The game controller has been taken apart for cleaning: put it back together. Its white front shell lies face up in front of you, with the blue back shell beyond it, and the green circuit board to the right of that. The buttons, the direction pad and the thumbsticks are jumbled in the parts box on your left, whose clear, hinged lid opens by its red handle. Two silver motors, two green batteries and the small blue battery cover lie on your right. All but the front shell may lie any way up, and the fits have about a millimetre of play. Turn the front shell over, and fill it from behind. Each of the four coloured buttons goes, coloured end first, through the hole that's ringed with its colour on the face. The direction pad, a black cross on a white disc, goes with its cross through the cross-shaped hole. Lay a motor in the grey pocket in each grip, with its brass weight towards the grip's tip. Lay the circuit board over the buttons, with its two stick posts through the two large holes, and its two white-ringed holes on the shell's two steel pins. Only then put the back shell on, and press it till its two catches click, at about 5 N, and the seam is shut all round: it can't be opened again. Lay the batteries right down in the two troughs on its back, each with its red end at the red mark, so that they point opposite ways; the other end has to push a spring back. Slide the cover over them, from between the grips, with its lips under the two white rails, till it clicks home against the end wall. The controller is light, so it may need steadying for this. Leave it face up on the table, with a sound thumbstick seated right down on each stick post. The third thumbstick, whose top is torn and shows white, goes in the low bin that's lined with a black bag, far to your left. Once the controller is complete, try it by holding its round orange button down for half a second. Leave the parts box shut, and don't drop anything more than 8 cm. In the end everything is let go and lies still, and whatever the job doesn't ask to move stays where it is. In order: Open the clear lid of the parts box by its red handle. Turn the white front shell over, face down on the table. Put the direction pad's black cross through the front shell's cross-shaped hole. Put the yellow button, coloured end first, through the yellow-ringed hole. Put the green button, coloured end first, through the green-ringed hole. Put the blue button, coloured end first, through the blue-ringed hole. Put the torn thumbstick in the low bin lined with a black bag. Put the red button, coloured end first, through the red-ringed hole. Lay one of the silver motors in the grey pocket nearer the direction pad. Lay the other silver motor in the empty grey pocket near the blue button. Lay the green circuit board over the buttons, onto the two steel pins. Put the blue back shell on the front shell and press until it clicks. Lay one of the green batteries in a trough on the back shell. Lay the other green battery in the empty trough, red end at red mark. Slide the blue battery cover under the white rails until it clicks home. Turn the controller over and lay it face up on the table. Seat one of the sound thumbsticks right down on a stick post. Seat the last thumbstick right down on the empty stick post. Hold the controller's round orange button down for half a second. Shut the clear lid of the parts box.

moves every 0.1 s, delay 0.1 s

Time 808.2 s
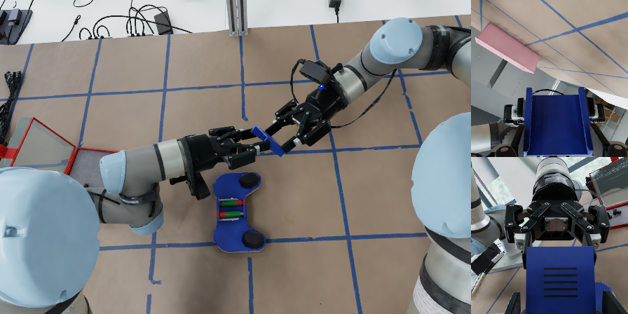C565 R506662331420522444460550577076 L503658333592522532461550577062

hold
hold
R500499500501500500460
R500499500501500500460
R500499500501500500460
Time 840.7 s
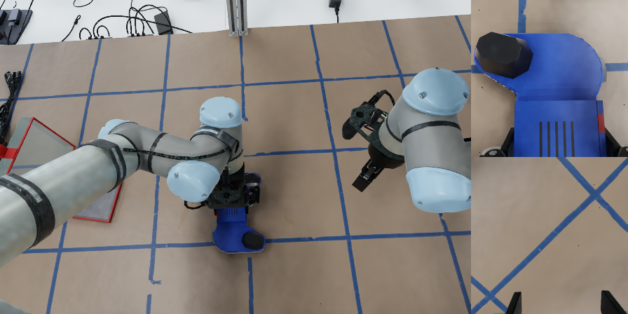C565 R561678317500600500568500573074 L482700302500594466400499497074

L501477502
L501477502495494502490
L501477501490489505490
L501476501485483507490
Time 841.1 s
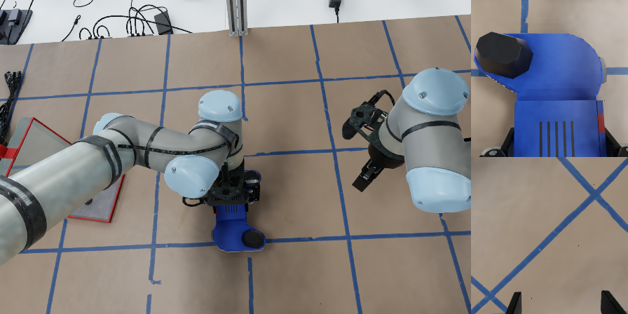C565 R561678317500600500568500573074 L482695302500594465400499496074

L500477501482479508490
L500477500480477509490
L500477500480476510490
L500477500479476510490
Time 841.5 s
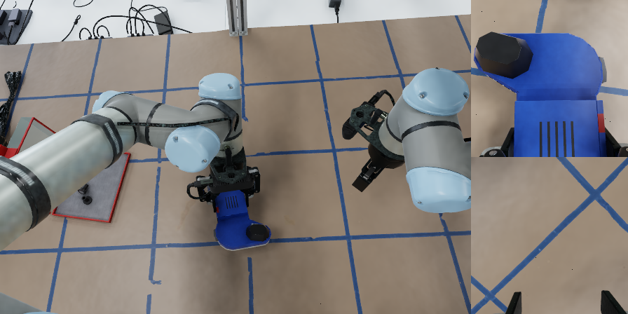C565 R561678317500600500568500573074 L483690302501588452402491481074

L500477500479476510490
L500477501479476510490
L501477501479476510490
L501483501484482508490
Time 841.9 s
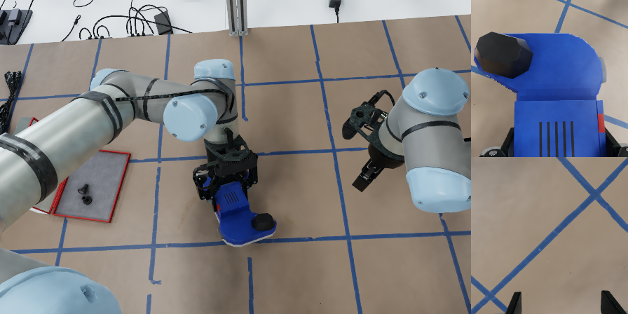C565 R561678317500600500568500573074 L483685302505578438409478465074

L500488501489487505490
L500493501494493503490
L500496502497496501490
L500498502
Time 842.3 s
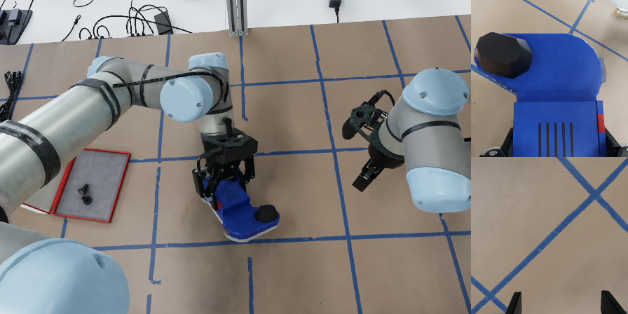C565 R561678317500600500568500573074 L483681302509571431415469457074

hold
hold
hold
hold
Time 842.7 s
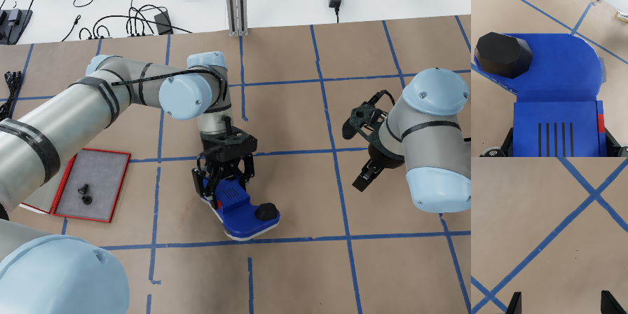C565 R561678317500600500568500573074 L483681302510571430416468456074

L500500499499499501490
L500499496496496503490
L499497491491492505490
L499493486485486509490
L499489482479481513490
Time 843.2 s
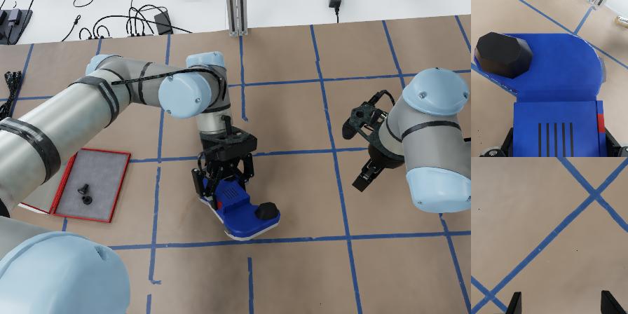C565 R561678317500600500568500573074 L483681301511569428418465455074

L500484479473475518490
L501478478467471523490
L503471479461467528490
L504465482455465532490
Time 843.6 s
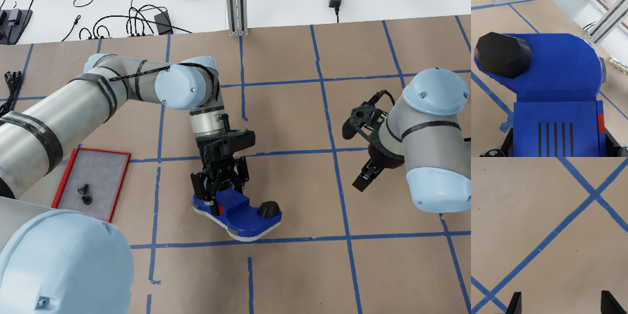C565 R561678317500600500568500573074 L483677296518554418434445450074

L506459488450464537490
L508454496445465540490
L509450505441467543490
L510447516437469545490
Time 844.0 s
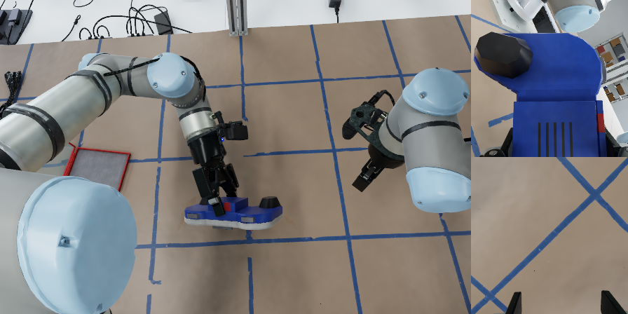C565 R561678317500600500568500573074 L484668293533525409468412464074

L510447527433472547490
L510448537431476547490
L508451546429479546490
L507456554429483543490
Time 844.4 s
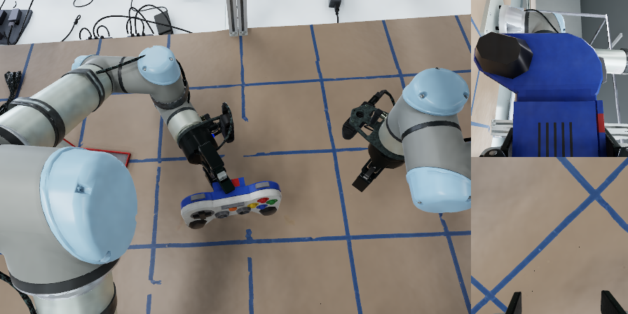C565 R561678317500600500568500573074 L486655298552492415508401514074

L504462560430487540490
L502469563432490536490
L499476563435493532490
L497482561439495528490
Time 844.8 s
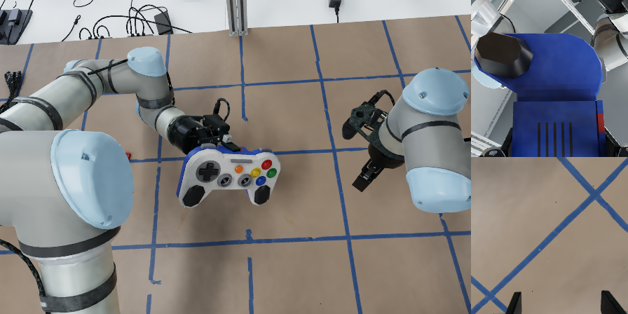C565 R561678317500600500568500573074 L488645311569468435532434567074

L496487556445497524490
L495491549453498519490
L496495540462499514490
L496497529473500510490
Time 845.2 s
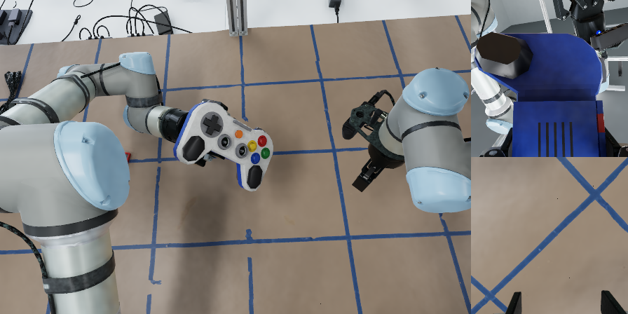C565 R561678317500600500568500573074 L487642325579458456539479590074

L498499518482500506490
L499499510490500503490
L499499505495500502490
L500499502
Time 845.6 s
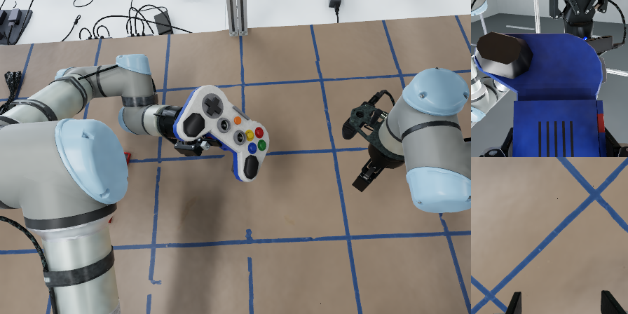C565 R561678317500600500568500573074 L486641331582456464539498592074

hold
hold
hold
hold
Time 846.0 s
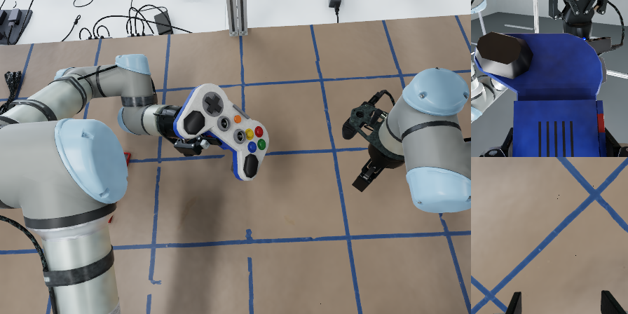C565 R561678317500600500568500573074 L486641331583456465539500592074

hold
R495499503502499501500
R481496510505499506500
R461490520510498512500
R437481530516496520500
R414468538521494527500
R394453540526491533500
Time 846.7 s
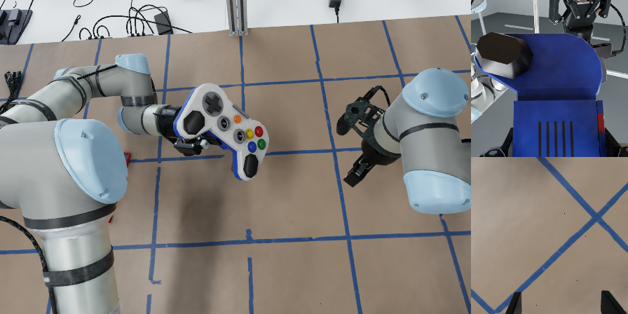C565 R553676322491599507567501574074 L486641331583456465539500592074

R380437537528488538500
R405446526522489530500
R402436518522487532500
R403428507522485532500
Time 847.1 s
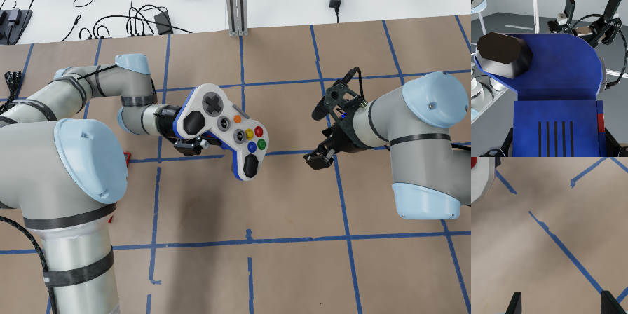C565 R528664331463589525561503580074 L486641331583456465539500592074

R401420498523482534500
R406417489522481533500
R420424483519482528500
R440440482514486521500
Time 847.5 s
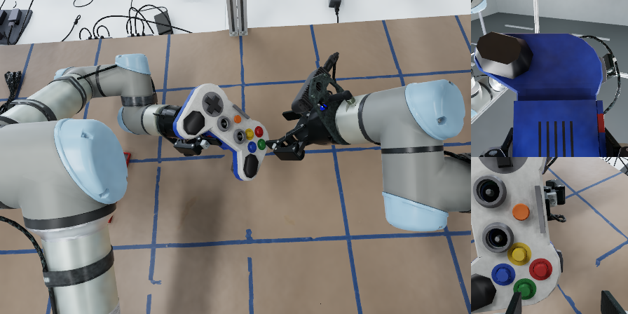C565 R505646332437570533549502587074 L486641331583456465539500592074

R462460485509490514500
R478477490505494508500
R489488494503497504500
R494494497502498502500
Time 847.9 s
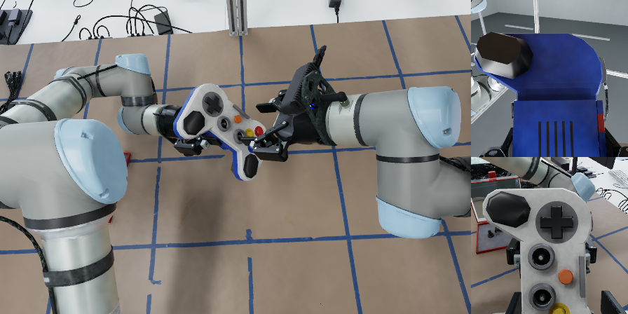C565 R494635328425557533540500592074 L486641331583456465539500592074

R497497498
R498499499
hold
hold
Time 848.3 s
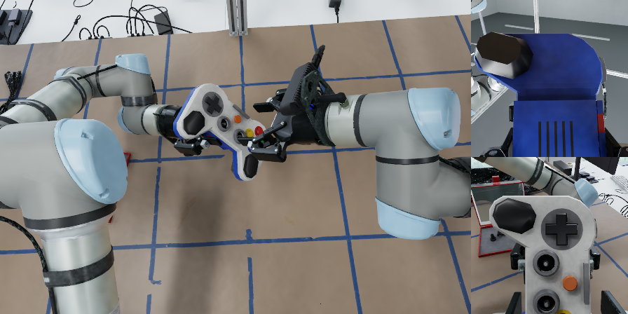C565 R492634328424556532539500592074 L486641331583456465539500592074

hold
hold
hold
R497504502499501500514
R494506503499501500514
